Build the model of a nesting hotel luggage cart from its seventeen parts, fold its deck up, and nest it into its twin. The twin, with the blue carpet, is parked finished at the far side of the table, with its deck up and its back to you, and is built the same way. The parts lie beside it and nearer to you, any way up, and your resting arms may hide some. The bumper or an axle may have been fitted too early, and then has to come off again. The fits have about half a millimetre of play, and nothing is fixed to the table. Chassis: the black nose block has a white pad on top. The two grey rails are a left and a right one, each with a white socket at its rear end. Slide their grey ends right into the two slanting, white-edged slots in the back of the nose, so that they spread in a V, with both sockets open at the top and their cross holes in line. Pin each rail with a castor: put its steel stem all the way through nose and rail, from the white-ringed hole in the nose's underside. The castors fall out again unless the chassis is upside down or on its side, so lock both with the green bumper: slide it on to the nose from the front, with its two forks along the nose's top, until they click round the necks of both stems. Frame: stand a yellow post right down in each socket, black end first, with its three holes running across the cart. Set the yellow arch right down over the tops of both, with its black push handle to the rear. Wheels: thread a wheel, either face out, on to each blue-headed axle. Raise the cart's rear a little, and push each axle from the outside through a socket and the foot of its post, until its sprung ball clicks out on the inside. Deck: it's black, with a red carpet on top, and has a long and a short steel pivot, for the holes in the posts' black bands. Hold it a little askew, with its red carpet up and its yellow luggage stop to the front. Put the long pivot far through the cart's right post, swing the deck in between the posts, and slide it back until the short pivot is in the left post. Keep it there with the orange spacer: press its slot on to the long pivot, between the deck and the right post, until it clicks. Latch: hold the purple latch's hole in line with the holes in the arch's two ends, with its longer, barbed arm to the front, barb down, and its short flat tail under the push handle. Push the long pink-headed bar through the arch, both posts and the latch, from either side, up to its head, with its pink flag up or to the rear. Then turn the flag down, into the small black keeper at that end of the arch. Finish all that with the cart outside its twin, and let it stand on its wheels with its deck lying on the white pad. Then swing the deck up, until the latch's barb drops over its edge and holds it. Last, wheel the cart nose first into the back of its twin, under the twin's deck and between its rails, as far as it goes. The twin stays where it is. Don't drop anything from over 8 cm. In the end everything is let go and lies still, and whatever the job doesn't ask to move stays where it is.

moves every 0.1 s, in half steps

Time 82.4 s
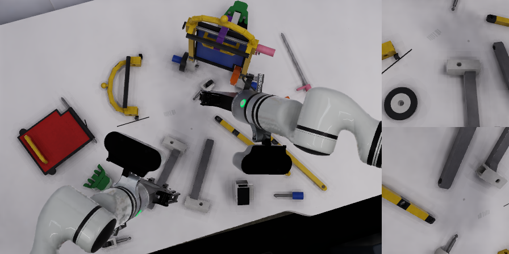C575 R509723324457580542410457490017e590638269 L486734279521594527591492459025e439644214

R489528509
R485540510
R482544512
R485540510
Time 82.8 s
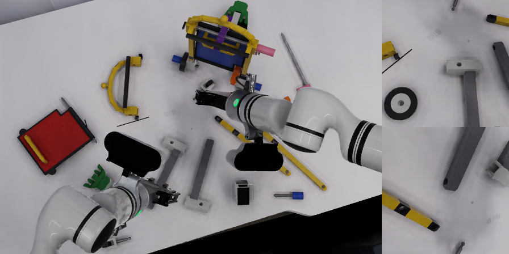C575 R507731327457580542410457490017e583639269 L486734279521594527591492459025e439644214

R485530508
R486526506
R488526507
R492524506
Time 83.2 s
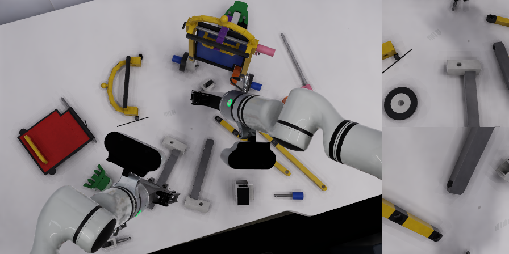C575 R505737328457580542410457490017e576638269 L486734279521594527591492459025e439644214

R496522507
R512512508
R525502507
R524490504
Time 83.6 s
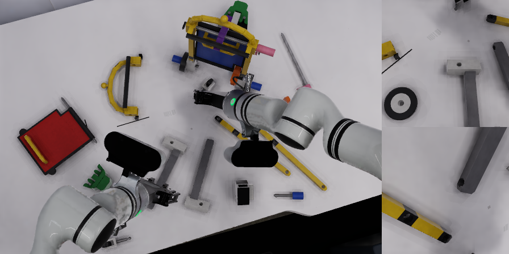C575 R507739329457580541410457490017e576638269 L486734279521594527591492459025e439644214

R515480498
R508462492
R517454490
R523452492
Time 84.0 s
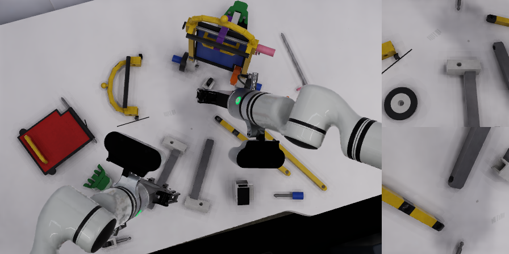C575 R509731327457580541411456490017e585638269 L486734279521594527591492459025e439644214

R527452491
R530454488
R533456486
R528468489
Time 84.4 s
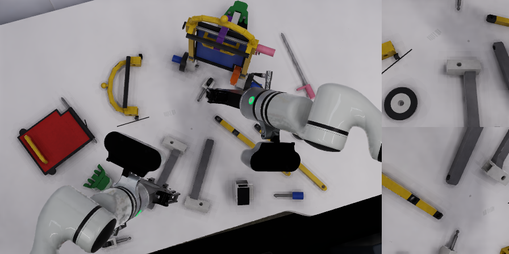C575 R513722324457580541410457490017e594637269 L486734279521594527591492459025e439644214

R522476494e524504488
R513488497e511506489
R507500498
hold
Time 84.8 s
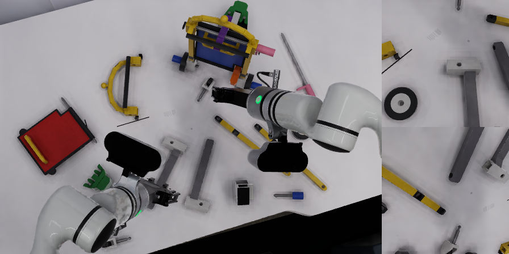C575 R515719324457580542410457490017e597638268 L486734279521594527591492459025e439644214

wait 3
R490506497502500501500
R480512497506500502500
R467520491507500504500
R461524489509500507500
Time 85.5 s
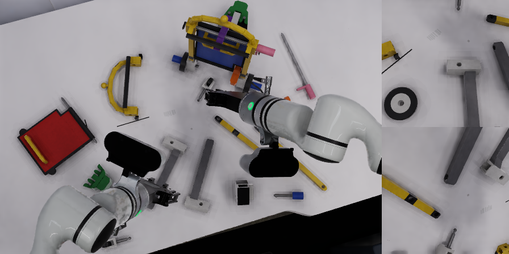C575 R511722324456577545411456488017e594641265 L486734279521594527591492459025e439644214

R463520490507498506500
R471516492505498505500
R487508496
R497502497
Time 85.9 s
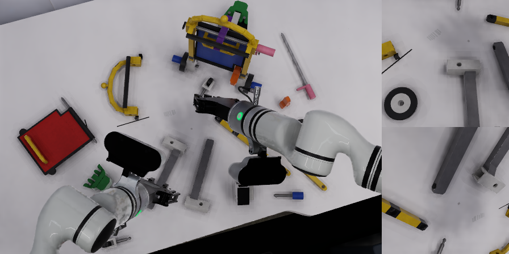C575 R507725322453575547412454486017e590644261 L486734279521594527591492459025e439644214

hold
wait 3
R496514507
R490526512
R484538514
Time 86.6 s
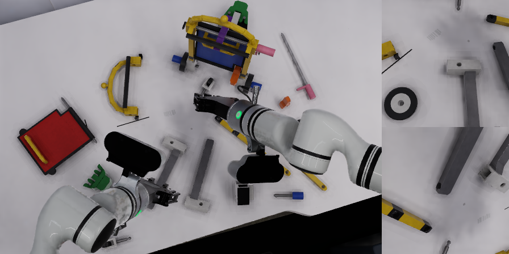C575 R506729324453575547412454486017e587644262 L486734279521594527591492459025e439644214

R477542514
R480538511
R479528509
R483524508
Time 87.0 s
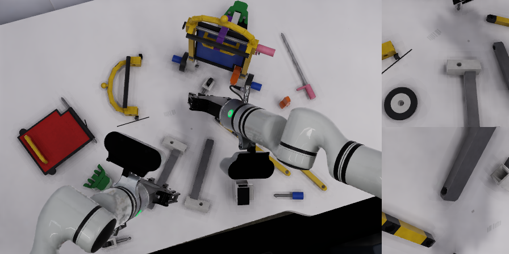C575 R503736327453575547412454487017e579643263 L486734279521594527591492459025e439644214

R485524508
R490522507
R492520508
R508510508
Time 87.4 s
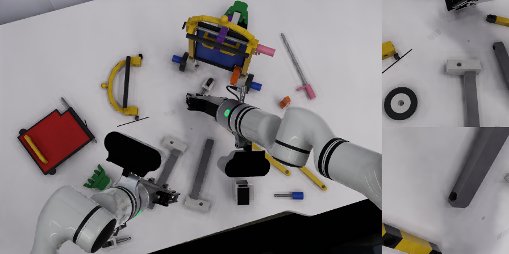C575 R503740328453575547412454486017e572641264 L486734279521594527591492459025e439644214

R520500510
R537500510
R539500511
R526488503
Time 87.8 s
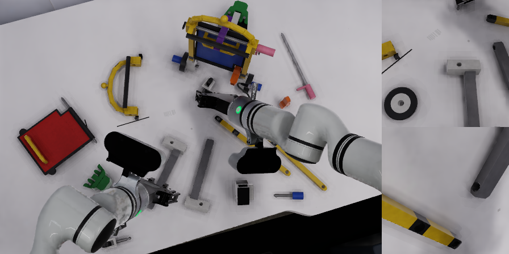C575 R508740330453575547412454486017e577641265 L486734279521594527591492459025e439644214

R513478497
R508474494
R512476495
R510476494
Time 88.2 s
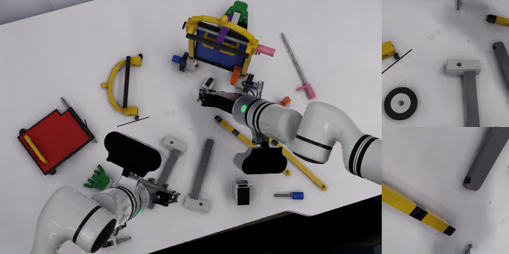C575 R509735328453575547413454486017e585642264 L486734279521594527591492459025e439644214

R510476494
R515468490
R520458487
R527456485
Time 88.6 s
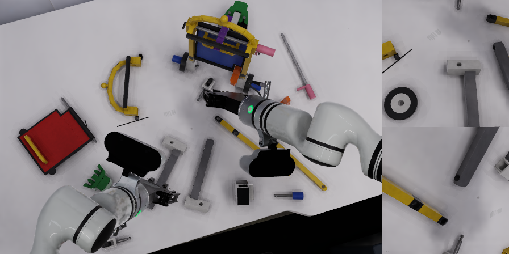C575 R512727326453575547413453486017e593642263 L486734279521594527591492459025e439644214

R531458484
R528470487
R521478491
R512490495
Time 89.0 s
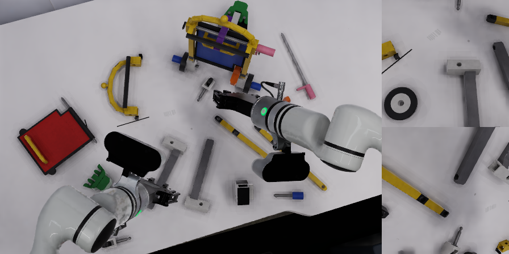C575 R516722323453575547413454486017e600641262 L486734279521594527591492459025e439644214

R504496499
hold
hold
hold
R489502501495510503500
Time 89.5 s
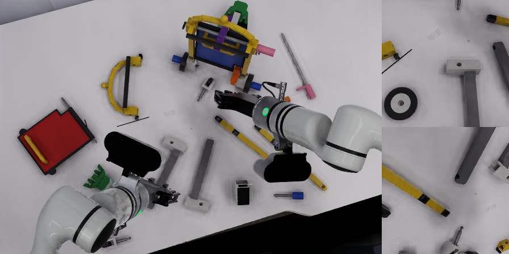C575 R517722323454575547412453488017e599641261 L486734279521594527591492459025e439644214

R479506502490518507500
R459512497484524514500
R453514497481532517500
R456512494484526514500
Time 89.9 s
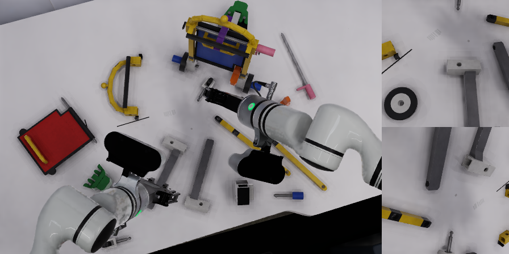C575 R510723324456576548417445510017e592645259 L486734279521594527591492459025e439644214

R463510492489518509500
R482506497495510505500
R491502495
hold
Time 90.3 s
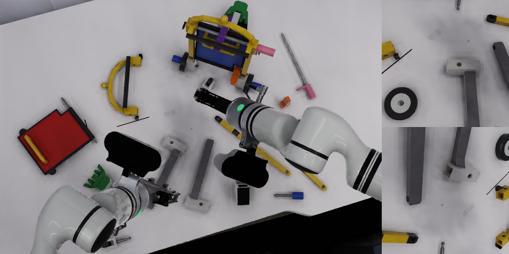C575 R507724324456576548420443517017e587646258 L486734279521594527591492459025e439644214

hold
R495514505
R491528510
R484538514
R479544515
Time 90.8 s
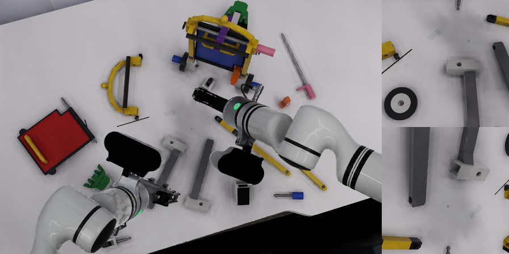C575 R506731326457576548420443518017e582646259 L486734279521594527591492459025e439644214

R480538513
R481528509
R483524508
R486524506
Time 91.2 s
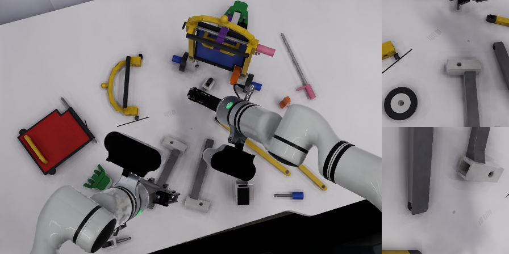C575 R503737329456576548420443518017e575644261 L486734279521594527591492459025e439644214

R492522506e466482518
R496520507e468482518
R513508512
R525500507
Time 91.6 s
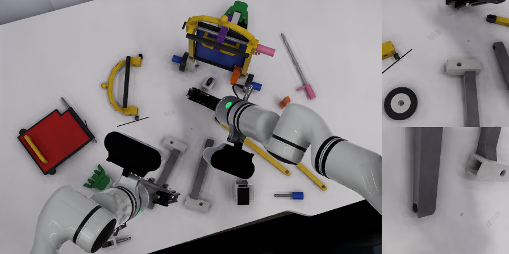C575 R504740330456576548420443517017e571641264 L486734279521594527591492459025e439644214

R539500502
R545502504
R545502504
R543502504
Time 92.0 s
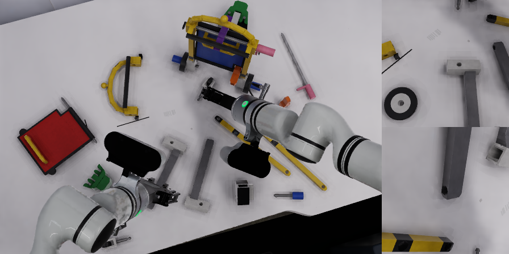C575 R511740330456576548420443517017e580643264 L486734279521594527591492459025e439644214

R529492500
R516480496
R509464490
R516456488
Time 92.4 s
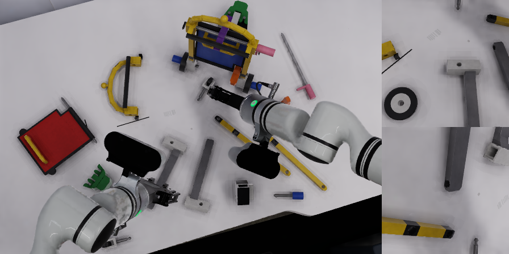C575 R514735329456576548420443517017e588643262 L486734279521594527591492459025e439644214

R520452487
R525452486
R528456483
R532460482
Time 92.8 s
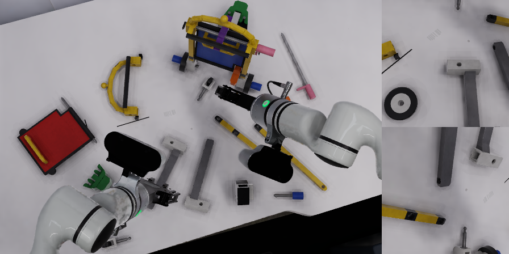C575 R518725325456576548420443517017e597643260 L486734279521594527591492459025e439644214

R527470485
R522478489e524504480
R510488494e511506484
R504498495
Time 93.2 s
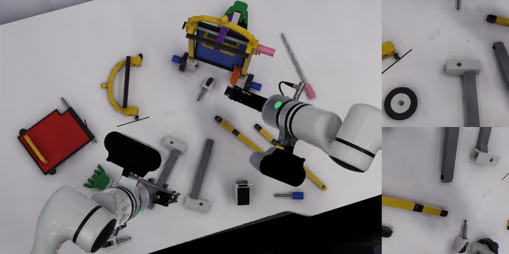C575 R522721324456576548420443517017e602643257 L486734279521594527591492459025e439644214

R497502495
hold
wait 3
R482502499502496499514
R465504499504494499514
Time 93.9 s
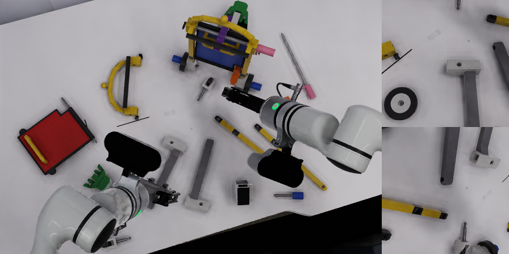C575 R520722323456576548419443516024e599644257 L486734279521594527591492459025e439644214

R431510493507488496509
R411520492510482493500
R417528508520474481500
R440536531529470469500
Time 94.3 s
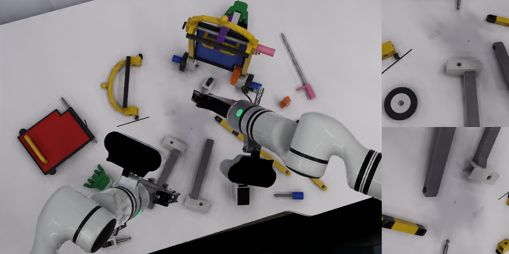C575 R507727325458575551412452498029e587645260 L486734279521594527591492459025e439644214

R470524540525478472500
R488506534516486481500
R500500523508496492500
R500498508
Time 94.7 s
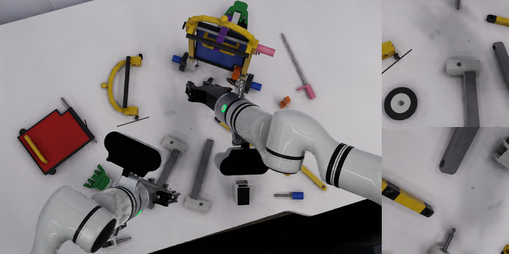C575 R505729331462575555408463487029e578644262 L486734279521594527591492459025e439644214

R496498499
hold
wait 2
R496510505
R493518510
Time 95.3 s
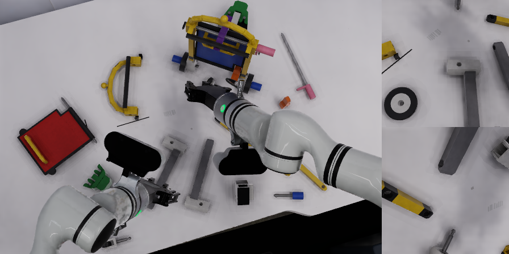C575 R504731331462574555408463487029e576643262 L486734279521594527591492459025e439644214

R490522512
R487522511
R489524511
R485524508
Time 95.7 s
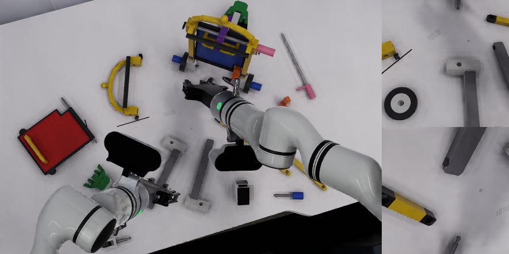C575 R503736334462575555408463488029e569642262 L486734279521594527591492459025e439644214

R490518506
R491514502
R502514499
R504510493
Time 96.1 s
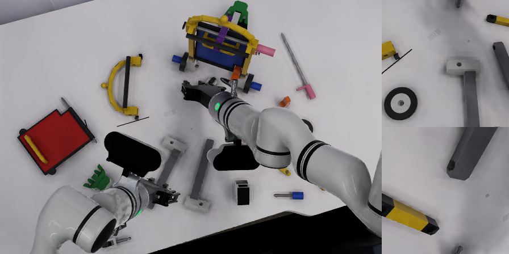C575 R503739334462574555408463487029e564641262 L486734279521594527591492459025e439644214

R511508489
R518506486
R525504484
R531504484e549510501
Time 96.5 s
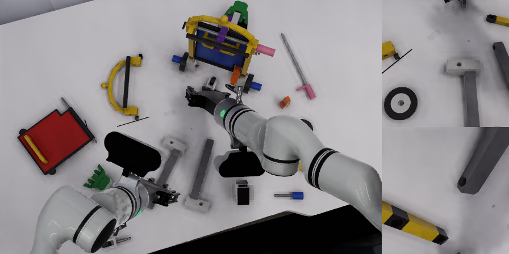C575 R505739331461574555408462487029e570643260 L486734279521594527591492459025e439644214

R534504482e551508504
R535500485
R533490484
R530484483
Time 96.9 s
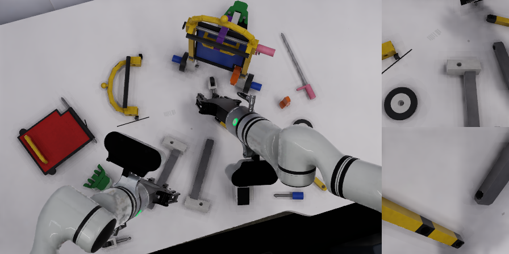C575 R511738327462574555408462487029e580645260 L486734279521594527591492459025e439644214

R522470487
R515460490
R511454489
R516456486
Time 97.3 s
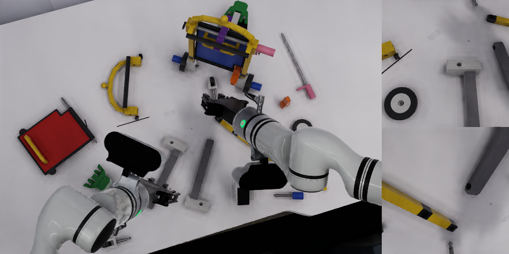C575 R513730324462574555408462487029e589644260 L486734279521594527591492459025e439644214

R522458479
R525460476
R522472479
R519480484
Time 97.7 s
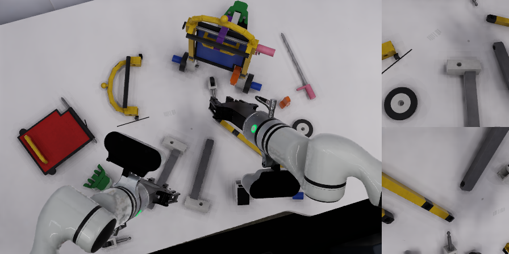C575 R517722320462574555408462487029e596643260 L486734279521594527591492459025e439644214

R511490491
R505498497
hold
hold
R493504510502492486495
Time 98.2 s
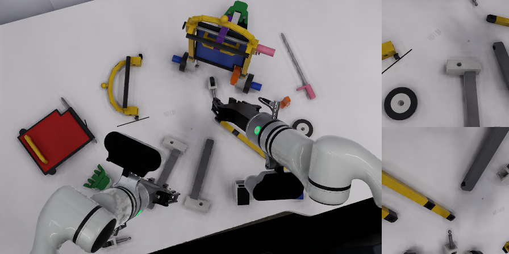C575 R518722319463575555408464486029e596643261 L486734279521594527591492459025e439644214

R485508523503486474495
R468506541504478462500
R460508547505472452500
R459500543505476460500
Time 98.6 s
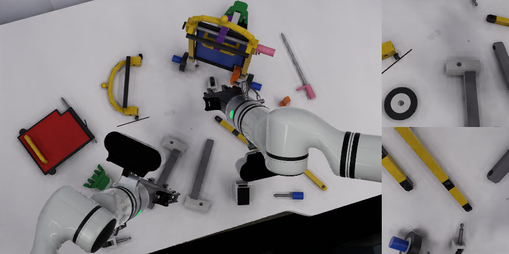C575 R514725327477582552405492471025e581636271 L486734279521594527591492459025e439644214

R465500530502482471500
R482500514499490487500
R489496503
hold
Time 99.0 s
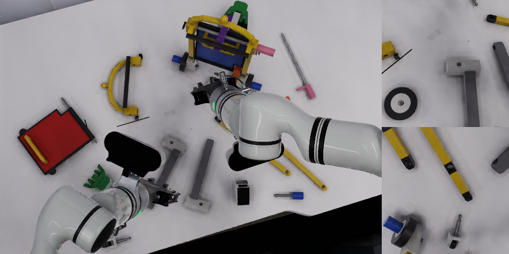C575 R510725330481584551406500465025e572633274 L486734279521594527591492459025e439644214

hold
hold
R504516499
R512530495
R519550491
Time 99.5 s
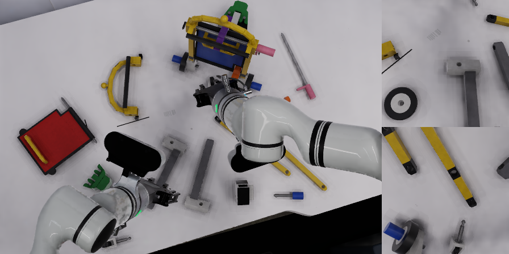C575 R512728329481584551406500465025e572634272 L486734279521594527591492459025e439644214

R522562487
R517556490
R509544496
R499532504
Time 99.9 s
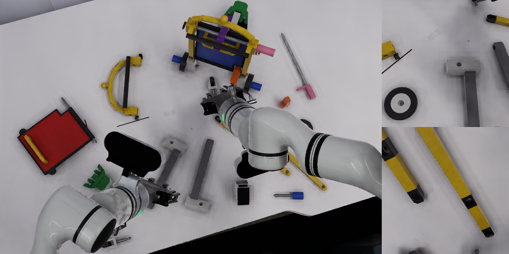C575 R515739329481584551406500465025e569637268 L486734279521594527591492459025e439644214

R495526509
R491522510500500500494
R491520510500500500494
R489510503500500500495
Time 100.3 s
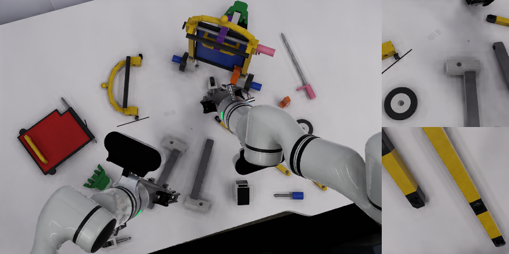C575 R515743331482584551406501465020e562637265 L486734279521594527591492459025e439644214

R492502498
R494500498499500502481
R500500500500500500481
R502500501500500500491
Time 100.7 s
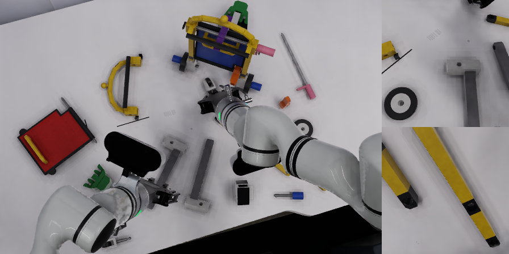C575 R514743331481584551406500465005e561637265 L486734279521594527591492459025e439644214

hold
hold
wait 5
R503486488 L484488498499504504500
R506474477 L467474493496506507500
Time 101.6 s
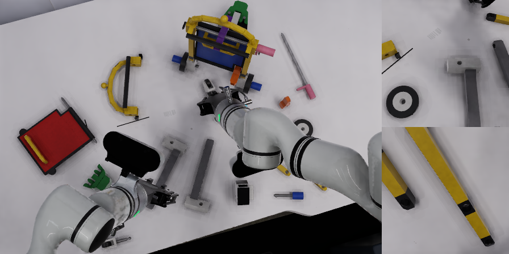C575 R513741329481584551406500465005e565637266 L484732279520595526590492458025e438643214

R516464471499498498496 L443454488494510513500
R519460468497498497496 L430442485492516514500
R504466455485486494496 L439452489492514512500
R494476446476474489496 L455464492495508509500
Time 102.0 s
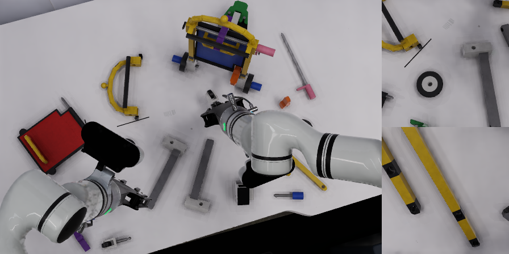C575 R514735320480588543410501457005e574635271 L472723276514597520587498451025e430637217

R480476438466462488496 L481482495498504506500
R472476430457454490496 L492494500
R468472429455454496496
R468472427455454498496
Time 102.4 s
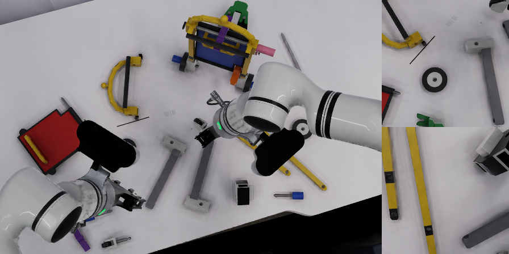C575 R510731305478597507430489429005e572628278 L470721276512597519586499450025e429636217

R462478413461448506496
R454482398465442515496
R452500381485436525496
R447510375505438535496
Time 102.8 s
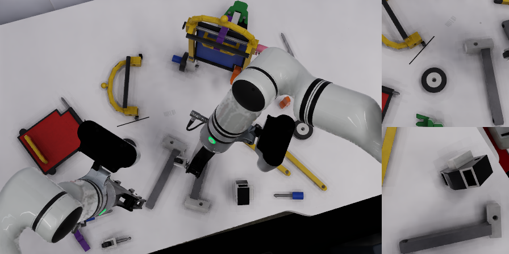C575 R500728284469593481470472409005e568629276 L471721276512597519586499450025e429636217

R452522373524438542496
R457528386538444544496
R465526403534456534496
R468520423528466526496
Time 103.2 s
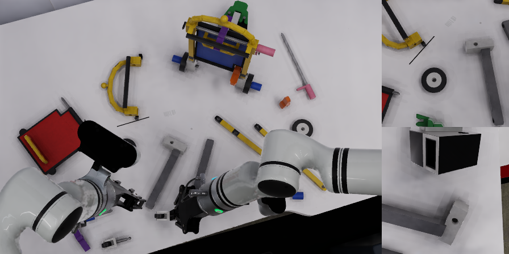C575 R492734263452587487512492401005e580639269 L471721276512597519586499450025e429636217

R478524452520478518496
R486530467511488511496
R493534488505496504496
R498534493
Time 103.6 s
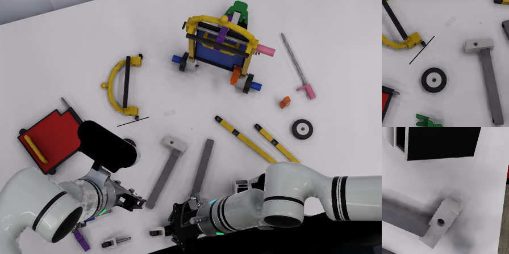C575 R490740258447584490520501402005e581643264 L471721276512597519586499450025e429636217

R497518497
R498504499
hold
hold
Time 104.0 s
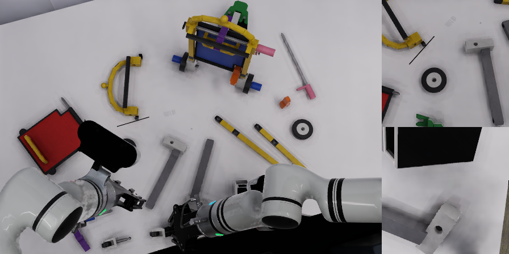C575 R490742258447584490520501402005e579643263 L471721276512597519586499450025e429636217

hold
R498502501496498499496
R498502499492498498496
R499502502493498496496
R498504499491496495496
